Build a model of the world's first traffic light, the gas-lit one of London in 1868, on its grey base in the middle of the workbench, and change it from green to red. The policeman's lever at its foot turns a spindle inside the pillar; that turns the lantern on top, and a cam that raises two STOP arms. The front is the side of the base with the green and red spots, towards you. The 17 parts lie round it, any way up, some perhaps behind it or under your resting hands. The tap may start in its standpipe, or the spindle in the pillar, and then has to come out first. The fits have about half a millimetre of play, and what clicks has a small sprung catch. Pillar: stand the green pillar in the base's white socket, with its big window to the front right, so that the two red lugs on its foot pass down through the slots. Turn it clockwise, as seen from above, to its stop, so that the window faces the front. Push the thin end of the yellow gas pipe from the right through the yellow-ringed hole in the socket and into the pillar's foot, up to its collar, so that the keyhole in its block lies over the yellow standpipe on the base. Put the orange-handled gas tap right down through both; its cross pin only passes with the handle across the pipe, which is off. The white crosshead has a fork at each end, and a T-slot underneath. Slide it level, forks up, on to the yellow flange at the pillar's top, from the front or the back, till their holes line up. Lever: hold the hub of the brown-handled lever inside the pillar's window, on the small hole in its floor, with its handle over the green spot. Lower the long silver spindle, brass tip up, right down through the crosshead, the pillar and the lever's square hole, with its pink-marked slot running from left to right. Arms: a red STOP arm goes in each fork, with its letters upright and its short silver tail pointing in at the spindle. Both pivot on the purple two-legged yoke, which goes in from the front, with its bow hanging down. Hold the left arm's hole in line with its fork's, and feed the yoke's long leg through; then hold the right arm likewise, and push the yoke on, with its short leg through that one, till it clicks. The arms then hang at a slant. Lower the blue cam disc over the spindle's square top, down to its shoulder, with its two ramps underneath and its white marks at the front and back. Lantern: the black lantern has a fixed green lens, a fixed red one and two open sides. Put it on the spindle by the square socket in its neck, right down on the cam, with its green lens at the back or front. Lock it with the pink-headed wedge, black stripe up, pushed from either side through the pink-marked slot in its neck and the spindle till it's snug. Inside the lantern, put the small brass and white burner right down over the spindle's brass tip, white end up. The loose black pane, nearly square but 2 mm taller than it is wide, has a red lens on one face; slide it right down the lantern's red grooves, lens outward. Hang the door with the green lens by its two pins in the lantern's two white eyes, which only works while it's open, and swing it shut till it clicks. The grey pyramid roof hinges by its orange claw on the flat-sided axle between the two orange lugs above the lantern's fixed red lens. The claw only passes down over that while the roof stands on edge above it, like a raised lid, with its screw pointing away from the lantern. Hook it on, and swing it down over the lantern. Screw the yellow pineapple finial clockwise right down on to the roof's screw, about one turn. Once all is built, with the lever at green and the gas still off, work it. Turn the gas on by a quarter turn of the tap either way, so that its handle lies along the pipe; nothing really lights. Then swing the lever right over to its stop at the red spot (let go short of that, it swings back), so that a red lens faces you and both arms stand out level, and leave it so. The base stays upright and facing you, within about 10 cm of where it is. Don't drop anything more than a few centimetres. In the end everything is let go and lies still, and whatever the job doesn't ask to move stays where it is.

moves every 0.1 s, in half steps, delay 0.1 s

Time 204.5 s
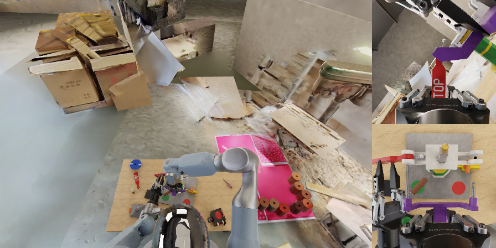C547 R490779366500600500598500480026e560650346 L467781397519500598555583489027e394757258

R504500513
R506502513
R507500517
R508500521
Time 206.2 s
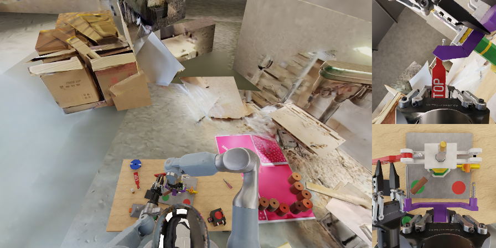C547 R490779366499600499598501480026e561650346 L467781397519500598555583489027e394757258

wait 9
R500500502
R500498502
R501498504498500498490
R503498504
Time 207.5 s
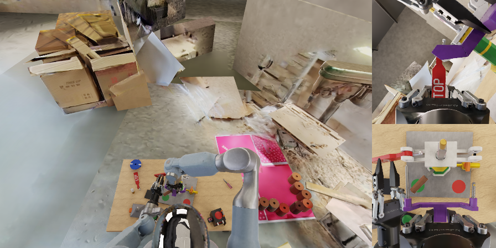C547 R490778365499600499598501480026e561650346 L467781397519500598555583489027e394757258

R501500506
hold
R500500502
R502500502498500498490
R503500506
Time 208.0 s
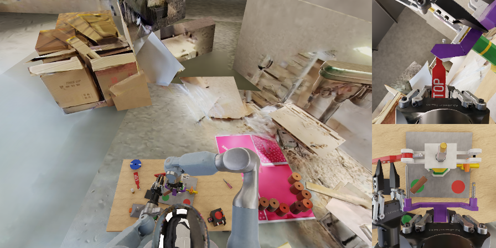C547 R490778366499600498598500480026e561650346 L467781397519500598555583489027e394757258

R501502508
R501502508
R503504508
R504504512e505510505
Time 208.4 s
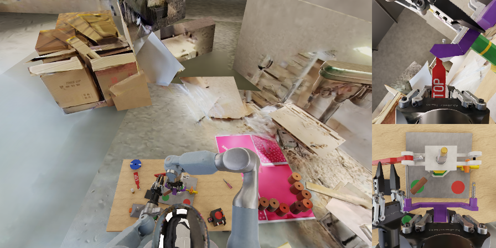C547 R490777367499600497598500480026e561650346 L467781397519500598555583489027e394757258

R504504513
R505502517
R503500518
R504500522
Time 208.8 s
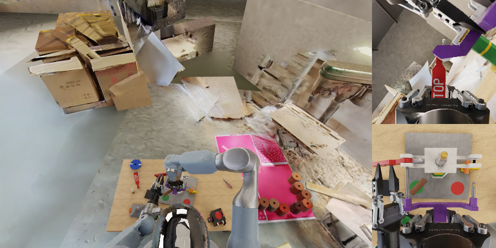C547 R491778368500600496598500481026e561651346 L467781397519500598555583489027e394757258

R504500522
R504500522
R504500526
R500500500500500500490
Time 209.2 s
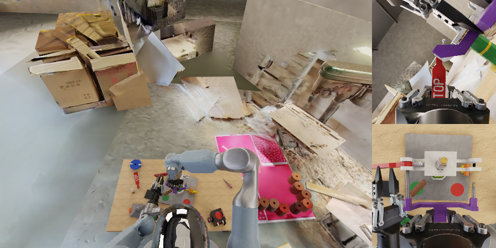C547 R491778369500600496598499481026e562652347 L467782397518500598555583489027e394757258

R500500500
hold
hold
hold
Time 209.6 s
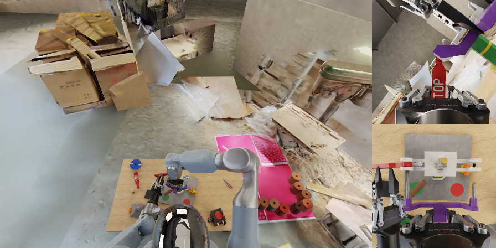C547 R491778369500600496598499481026e562652347 L467781397519500598555583489027e394757258

L500500500500500500508
hold
hold
hold
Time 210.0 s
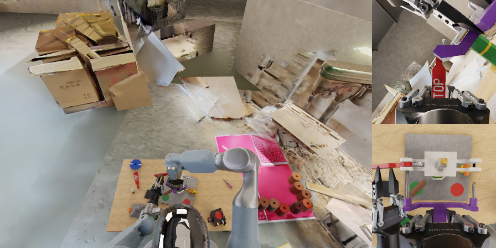C547 R491778369500600496598499481026e562652347 L467781397519500598555583489027e394757258

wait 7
R498500502
hold
R499500506
R500500510
R500500512
R501500508
R501500506
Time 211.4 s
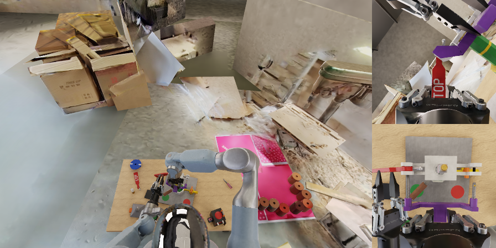C547 R491778371500600496598500481026e562652347 L467781397519500598555583489027e394757258

R501500508
R501500508
R501500506
R501500506
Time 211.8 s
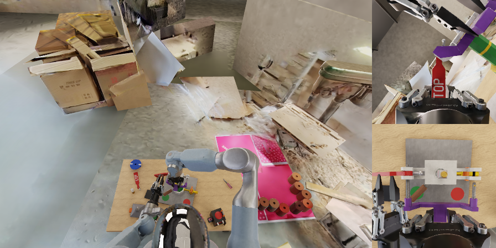C547 R492778373500600496598500481026e562653347 L467781397519500598555583489027e394757258

R501500508
R501500508
R501500506
hold
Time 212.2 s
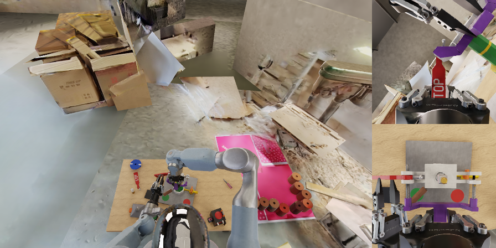C547 R492778375500600496598500481026e562653347 L467782397519500598555583489027e394757258

hold
hold
hold
L500500500500500500514
L500500500500500500511
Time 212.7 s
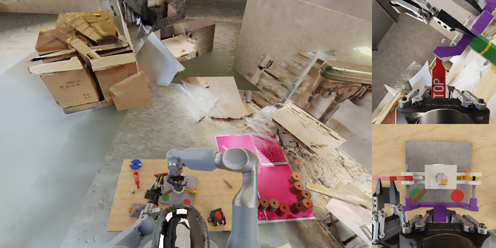C547 R492778375500600496598500481026e561653347 L467782397519500598555583489029e394757258

L500500500500500500507
hold
hold
hold
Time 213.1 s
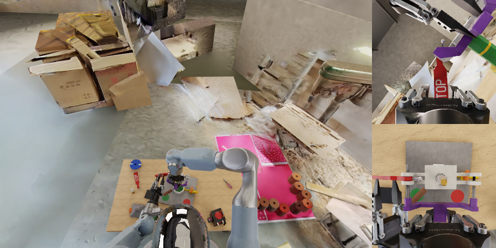C547 R492778375500600496598500481026e561653347 L467781397519500598555583489038e394757257

L494500475
L489500449
L469490450497504509513
L452476465493508517513
L427456490490510528509
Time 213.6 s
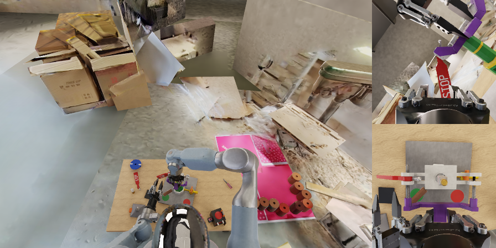C547 R492778375500600496598499481026e561653347 L463781389521503598552584486045e387750254

L424446505489512532500
L419438512491514532500e419370512
L421440511489514532500
L419442512489514534500
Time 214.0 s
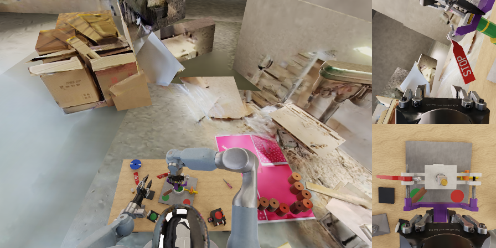C547 R492778375500600496598499481026e561653347 L447772389528517594530592474050e370724256

L421440511489516534500
L427454510489516534500
L435464511489514534500
L461480509493508521500
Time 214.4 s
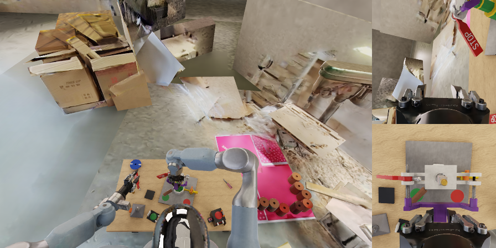C547 R492778375500600496598499481026e561653347 L432762391532533589505593464050e362688264

L464490512494508523500e515414532
L453496512489512530500e521410531
L453502520489514534500
L459514521489514534500
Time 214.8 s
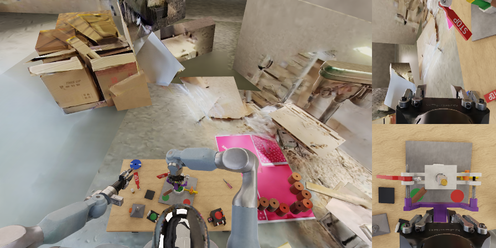C547 R492778375500600496598499481026e561653347 L424761392532545583484589458050e365667272

L469530521489514534500
L476538524489514534500
L484550523487512533500
L488554526488512535500
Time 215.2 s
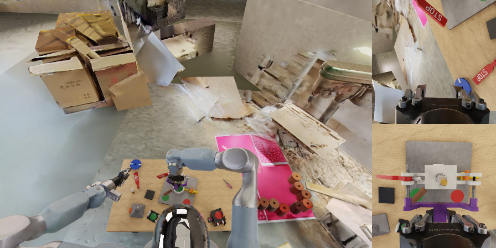C547 R492778375500600496598499481026e561653347 L418769396527560575459578453050e367663280

L494562523488514535500
L496566523487516533500
L496568523487514533500
L494566525488514535500
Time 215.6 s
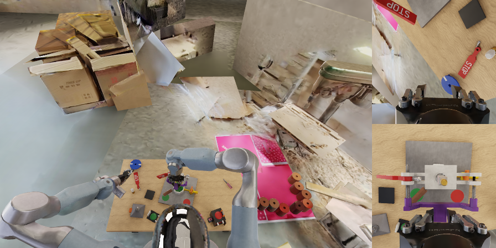C547 R492778375500600496598499481026e561653347 L417782400518572567437561452050e374658298

L498564523488516535500
L496564525489514534500e553510586
L496564525487514533500e556520582
L498564525487514533500
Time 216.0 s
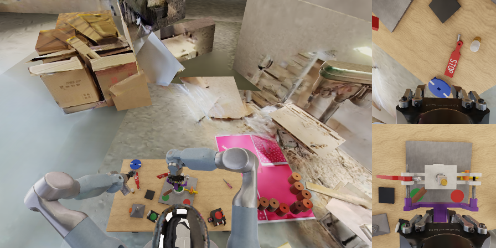C547 R492778375500600496598499481026e561653347 L416795404506581558419538454050e386658317

L496556527491514530500
L497550521492512526500
L497540517493508521500
L502520514496506511500
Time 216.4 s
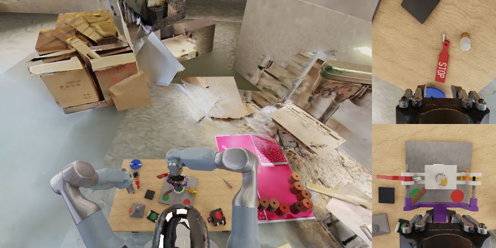C547 R492778375500600496598499481026e561653347 L415807407493586551410517460050e397662331

L500516512497504509500
L498518512498504511500
L502518512498506511500
L502514512497504509500
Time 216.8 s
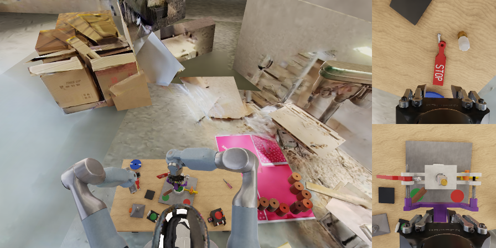C547 R492778375500600496598499481026e561653347 L414811408489587549408509462050e403665336

L501512508497502507500
L503510508499502506500
L503510508499504506500
L504510510499504504500
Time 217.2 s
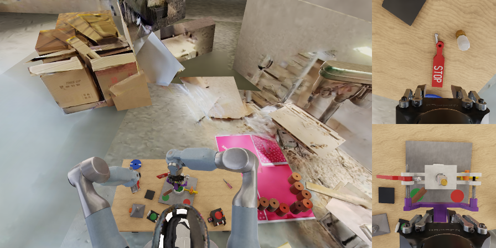C547 R492778375500600496598499481026e561653347 L414814409485587547407503464050e406667338

L499508508499502504500
L499504506
L503500504
L503498504
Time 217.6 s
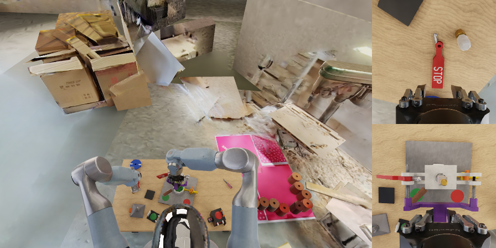C547 R492778375500600496598499481026e561653347 L414815410484587547406501465050e408668340

L503498504
L503498504
L503498504
L503498504
L503498504
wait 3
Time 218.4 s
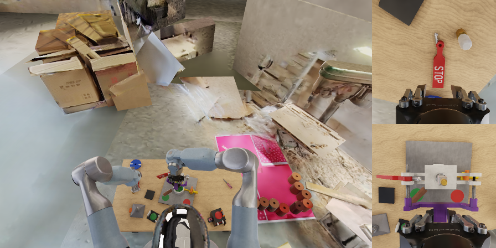C547 R492778375500600496598499481026e561653347 L415815410484587547406501466050e409668340

hold
L496522511
L493538521
L494534513
L494526513
L496526513
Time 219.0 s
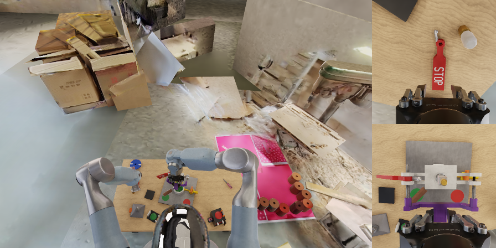C547 R492778375500600496598499481026e561653347 L413820413483587547406501465050e410673342

L498524511
L497520509
L499516506
L499514504
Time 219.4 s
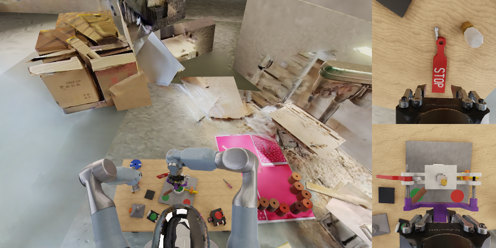C547 R492778375500600496598499481026e561653347 L412824416483587547406501465050e411677343

L500510502
L501510504
L501512504
L501512504
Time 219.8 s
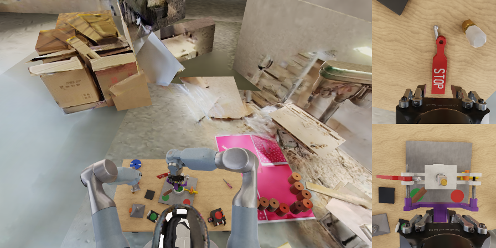C547 R492778375500600496598499481026e561653347 L412826417483587547406501465050e411679344

L499512504
L500508502
L502506500500500500461
L502504498500500500461
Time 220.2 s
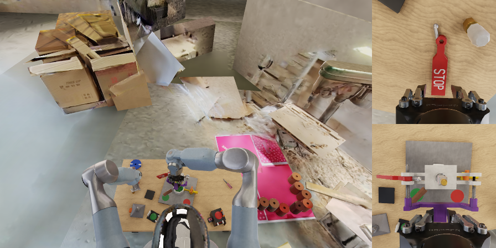C547 R492778375500600496598499481026e561653347 L412828418483587547406501465045e412681344

L502502498500500500472
L500502498500500500484
L500502498500500500484
L500502498500500500484
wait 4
L501476496
L503450495500502500490
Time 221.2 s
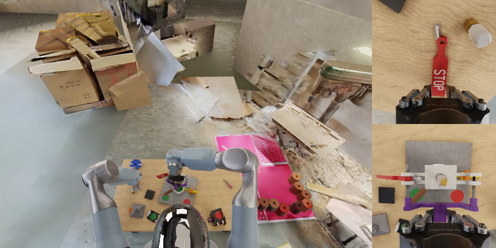C547 R492778375500600496598499481026e561653347 L412827417483587547406501465028e412680344

L517438483507514507490
L531442464512526510490
L543458442512530510490
L546460446514532512490
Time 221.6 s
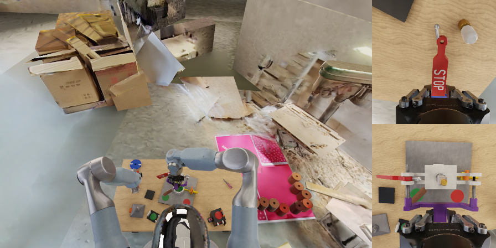C547 R492778375500600496598499481026e561653347 L417816413485582555403498477028e411670342

L547464441512532512490
L543464442512532512490e507472495
L541464444512532512490e503478493
L541464444514530512490
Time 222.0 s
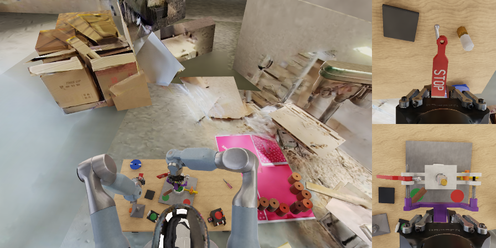C547 R492778375500600496598499481026e561653347 L426808404493574567401490501028e414664342

L541462444514530512490
L543464442512532512490e463498482
L539464445512530512490
L542462446514528512490
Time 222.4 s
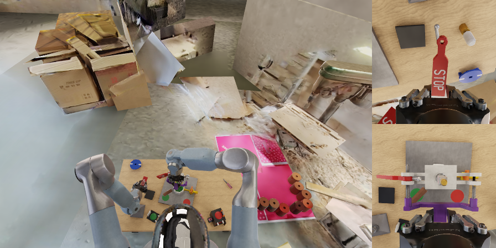C547 R492778375500600496598499481026e561653347 L436800393504566575405479523028e413662340

L544464450514530510490e467508485
L540470449512528510490e476508490
L521484466507516507490
L529490467507516507490
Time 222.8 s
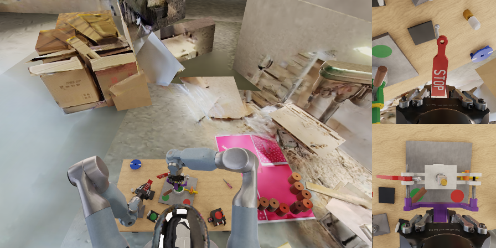C547 R492778375500600496598499481026e561653347 L445793384515558580413469539028e407663338

L545484464512524508490e483520497
L539492465505520507490e459522483
L534494472507516505490
L556490472511522506490
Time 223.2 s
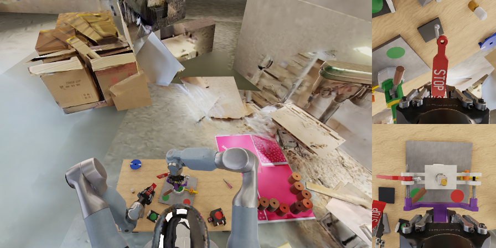C547 R492778375500600496598499481026e561653347 L453790378524554580422462549028e404667337

L550498469507520507490e474530492
L552498471507522505490e457536483
L554498471509522505490
L552498473509520505490
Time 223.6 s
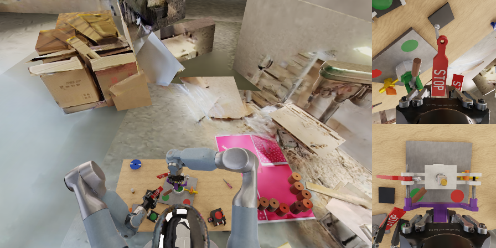C547 R492778375500600496598499481026e561653347 L464789372535550579433455558028e401672337

L556500470509522507490e497530505
L562498469509524507490e494530503
L552498473507520505490
L557496474509522507490
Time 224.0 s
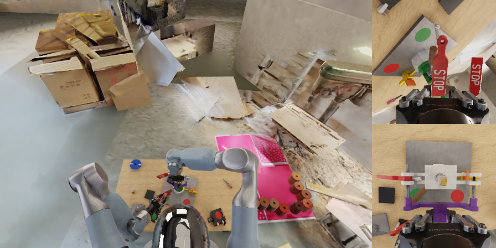C547 R492778375500600496598499481026e561653347 L476789366546547576445448565028e403678339

L562496471511524506490
L556498472509522505490e503524504
L554498473509522507490e496524501
L559496474511522506490
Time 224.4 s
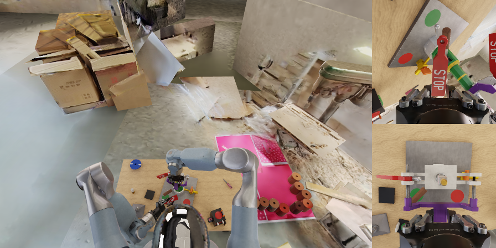C547 R492778375500600496598499481026e561653347 L488788360556544570459441570028e407681342

L557496474509520505490
L556490481511522506490
L562484484516524510490e518504509
L553484489513518508490e505506503
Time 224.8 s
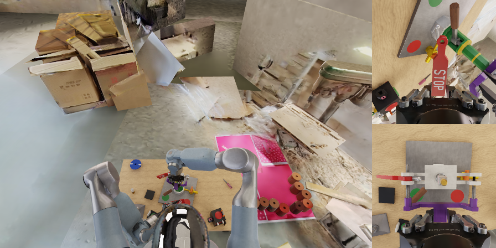C547 R492778375500600496598499481026e561653347 L500787355565542564474434570028e412684345

L554472495517518507490
L566460495524522510490
L574444504528524512490
L571440511530522511490e523472506
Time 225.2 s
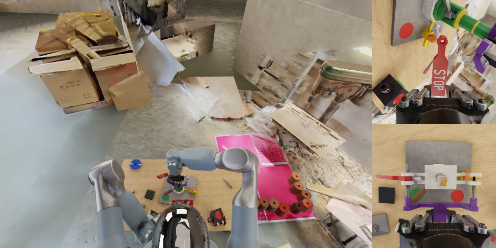C547 R492778375500600496598499481026e561653347 L512781353571538559489423563028e417682347

L567438515532520511490e514472502
L565438515530518511490
L567438515530520511490
L566440517532518511490e527464502
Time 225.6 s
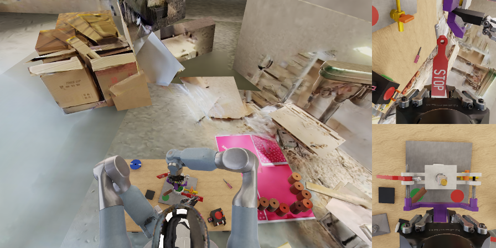C547 R492778375500600496598499481026e561653347 L526769356576532556504411545028e424676348

L557456537536510512490e521488503
L549468553536504512490
L533494561532496511490
L516510572528488510490
